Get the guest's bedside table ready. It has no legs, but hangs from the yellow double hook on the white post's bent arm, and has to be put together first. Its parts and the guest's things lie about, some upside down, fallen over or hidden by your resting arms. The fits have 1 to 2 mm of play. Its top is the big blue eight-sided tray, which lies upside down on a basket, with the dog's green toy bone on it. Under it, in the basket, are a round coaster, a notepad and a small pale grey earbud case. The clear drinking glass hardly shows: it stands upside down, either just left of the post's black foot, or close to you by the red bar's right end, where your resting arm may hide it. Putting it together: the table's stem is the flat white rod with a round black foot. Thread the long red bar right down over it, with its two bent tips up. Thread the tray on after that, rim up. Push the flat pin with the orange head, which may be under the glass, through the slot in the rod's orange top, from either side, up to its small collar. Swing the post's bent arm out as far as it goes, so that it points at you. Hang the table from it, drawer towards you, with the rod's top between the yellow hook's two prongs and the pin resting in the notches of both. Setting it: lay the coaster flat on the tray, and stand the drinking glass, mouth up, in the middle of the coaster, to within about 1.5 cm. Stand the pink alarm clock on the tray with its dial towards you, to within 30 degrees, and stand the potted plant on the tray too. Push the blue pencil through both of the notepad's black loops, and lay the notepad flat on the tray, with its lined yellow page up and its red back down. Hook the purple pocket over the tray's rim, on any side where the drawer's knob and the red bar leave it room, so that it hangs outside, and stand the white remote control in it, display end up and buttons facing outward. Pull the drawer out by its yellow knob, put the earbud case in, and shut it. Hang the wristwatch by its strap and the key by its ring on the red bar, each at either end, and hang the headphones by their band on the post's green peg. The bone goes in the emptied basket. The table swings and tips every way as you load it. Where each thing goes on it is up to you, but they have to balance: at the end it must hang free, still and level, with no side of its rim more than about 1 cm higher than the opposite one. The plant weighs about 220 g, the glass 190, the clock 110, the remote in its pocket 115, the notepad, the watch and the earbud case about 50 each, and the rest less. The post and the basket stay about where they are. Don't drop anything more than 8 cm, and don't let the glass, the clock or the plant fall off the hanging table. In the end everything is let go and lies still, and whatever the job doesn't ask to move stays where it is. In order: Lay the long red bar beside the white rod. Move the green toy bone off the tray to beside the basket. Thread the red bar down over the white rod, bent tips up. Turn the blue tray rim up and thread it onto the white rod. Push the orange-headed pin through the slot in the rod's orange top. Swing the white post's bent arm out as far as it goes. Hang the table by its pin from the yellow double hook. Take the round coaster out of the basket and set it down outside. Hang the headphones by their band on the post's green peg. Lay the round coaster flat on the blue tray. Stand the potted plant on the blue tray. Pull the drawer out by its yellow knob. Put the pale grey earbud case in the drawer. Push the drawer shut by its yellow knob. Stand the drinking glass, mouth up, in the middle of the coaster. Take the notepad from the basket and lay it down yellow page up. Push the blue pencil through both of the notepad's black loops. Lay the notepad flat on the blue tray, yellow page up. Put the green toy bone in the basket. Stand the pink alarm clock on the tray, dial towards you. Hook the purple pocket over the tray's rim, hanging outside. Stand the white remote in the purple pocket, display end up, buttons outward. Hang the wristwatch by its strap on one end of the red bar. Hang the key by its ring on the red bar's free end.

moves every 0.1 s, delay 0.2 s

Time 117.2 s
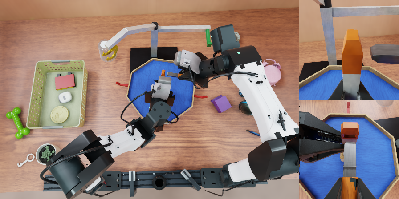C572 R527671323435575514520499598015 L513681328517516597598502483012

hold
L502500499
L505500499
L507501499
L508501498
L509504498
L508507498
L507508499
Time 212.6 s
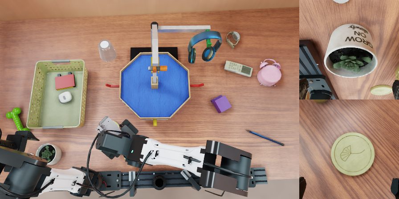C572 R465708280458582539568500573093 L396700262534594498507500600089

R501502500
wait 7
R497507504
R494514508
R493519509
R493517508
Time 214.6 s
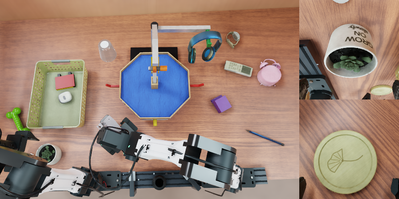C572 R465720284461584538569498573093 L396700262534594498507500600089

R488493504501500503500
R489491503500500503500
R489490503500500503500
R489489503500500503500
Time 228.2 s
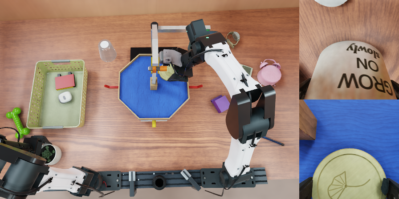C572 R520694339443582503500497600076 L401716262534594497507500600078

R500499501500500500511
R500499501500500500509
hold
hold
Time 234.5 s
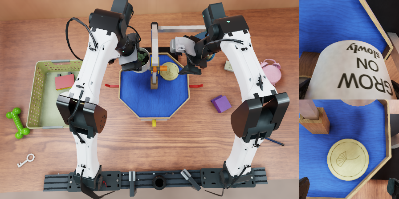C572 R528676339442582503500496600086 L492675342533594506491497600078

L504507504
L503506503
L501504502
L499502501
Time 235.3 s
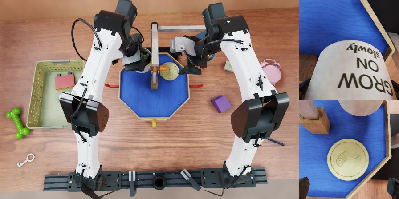C572 R528676339442582503500496600086 L494678343533594506490497599078

hold
L499507501
L498514500500500501490
L497517498
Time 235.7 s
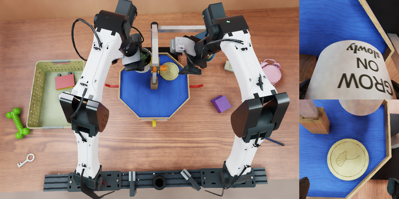C572 R528676339442582503500496600086 L494679344533594507490496599078

L496511497
L497502498
L497497497
L496497499503500501490
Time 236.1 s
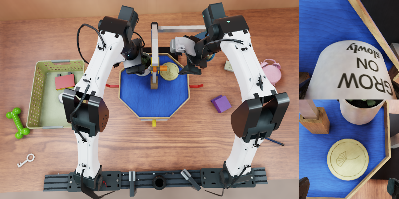C572 R528676339442582503500496600086 L494687343533595503490500600078

L495497499
L496499497500499501490
L498500496499499500490
L498500496
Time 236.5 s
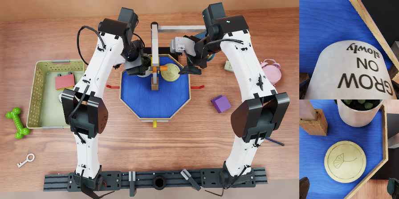C572 R528676339442582503500496600086 L495688343534594503490500600078

L498501495498500500490
L499502494498500499490
L499502494498500499490
L499501495
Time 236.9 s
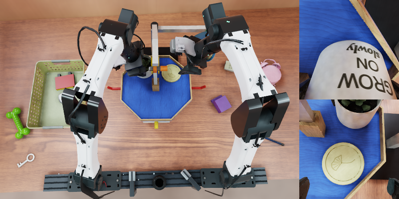C572 R528676339442582503500496600086 L496688342536593502490502599078

L497499497
L496499498
L496499498
L496499499
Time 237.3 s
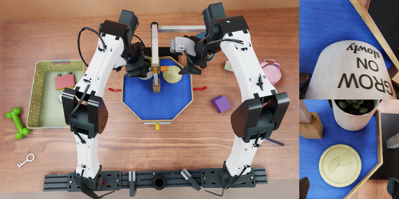C572 R528676339442582503500496600086 L496689341537593500490504599078

L495499499
L495499499
L496498500
L497498501
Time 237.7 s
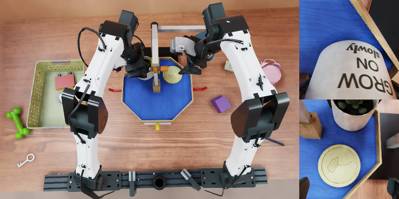C572 R528676339442582503500496600086 L496689340537593499490505599078

L498498501
L498498501
hold
hold
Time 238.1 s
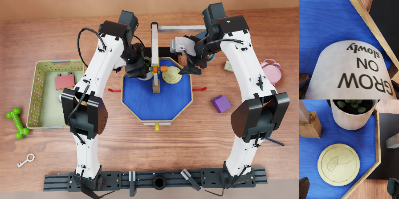C572 R528676339442582503500496600086 L496689340537593500490504599078

hold
hold
L500499500500500500514
L500499500500500500514
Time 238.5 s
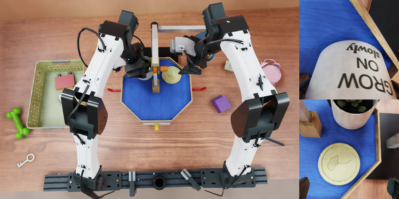C572 R528676339442582503500496600086 L496689340536593500490504599078

L500499500500500500512
L503498499
L504498499
L503498500
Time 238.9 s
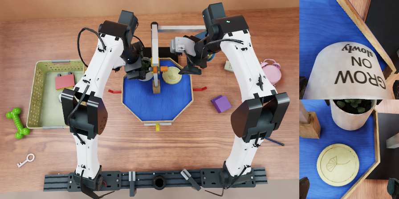C572 R528676339442582503500496600086 L495689340534594501490503599090

L502498500
L503498500
R503489488499505499500 L500487500
R506478477497511497500 L496476500
R509465462495518496500 L494467502
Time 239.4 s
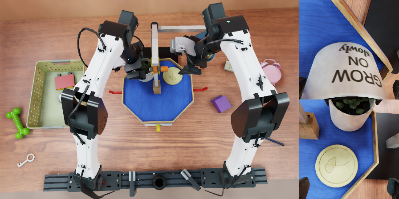C572 R528676339443582503500496600086 L495689340534594500490503599090

R511459454493523495500 L492467504
R509468455491524494500 L481483502501505501500
R507479460490523494500 L472502499501509504500
R507493470489520494500 L471514497500511506500
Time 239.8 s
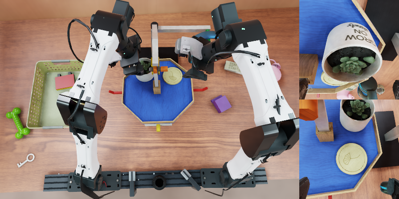C572 R532659326447584514518495598086 L492673339535593503490500600090

R506502473488521494500 L464514492500514508500
R505506474489521494500 L459510488502516509500
R504507475490519495500 L459505488503516509500
R503511475491520494500 L456501487505517510500
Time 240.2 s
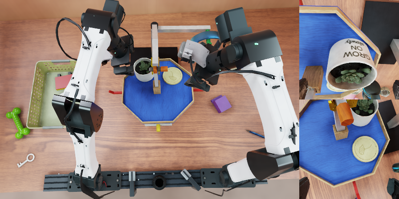C572 R533653316454587518536500593086 L483677338532595499502501600090

R502516476490521494500 L455501486505519510500
R501519480491520494500 L458503486504517510500
R501523484492521494460 L456505487504518510500
R500528484493522494460 L455507486504519511500
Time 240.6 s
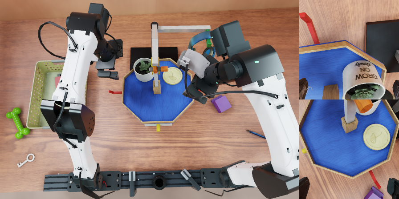C572 R532653308460590519549503587086 L472677335525597500515497599090

R500529485493520494476 L458507488504517510500
R499531485493521494494 L457507488504518510500
R497533486493522494500 L455509487504519511500
R498532487493521494500 L458509488503518510500
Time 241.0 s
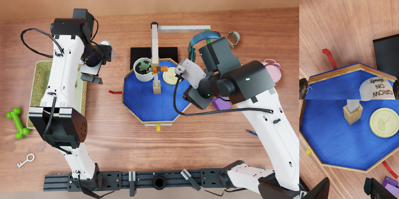C572 R531659302468592521564505576041 L458678331517599500532494595090

R497530487493522494500 L457510487503518511500
R496529487494523493500 L456512487503519511500
R495527488495521494500 L458511486502518511500
R494525488495522494500 L457512485502518511490
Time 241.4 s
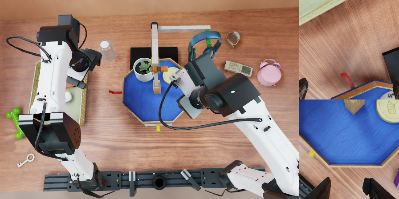C572 R528666297474595520575507566041 L447680328511599503545492589090

R493523488496523493500 L456514485502519511490
R493522489496521494500 L458514485502518510494
R492522490495522493500 L457514484501519511500
R490523489494523492500 L457515483501519511500
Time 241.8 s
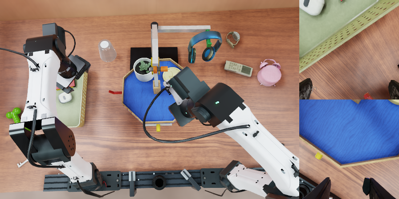C572 R524670291481596520585506552041 L434683325503600507559492581081

R489522489494522491500 L460514484501518510500
R487517491495522492500 L461519484500518510500
R484510493497522493500 L463525486500518510500
R482507494498521494500 L465528485499516509500
